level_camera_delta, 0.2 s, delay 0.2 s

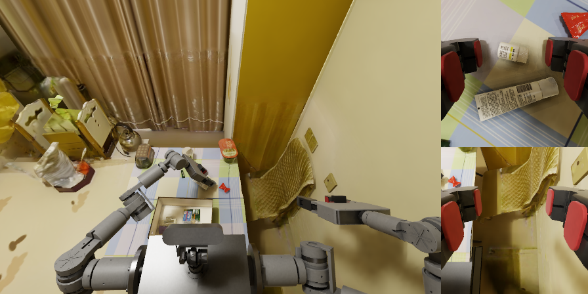R 441 791 394, -2 81 58, 100 1 2, 106. L -46 1196 760, 43 87 25, 49 0 -87, 106. Camera 1695, 2 75 66, 100 -3 0

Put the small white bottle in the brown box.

R500500500500500500500 L500500501500500500483
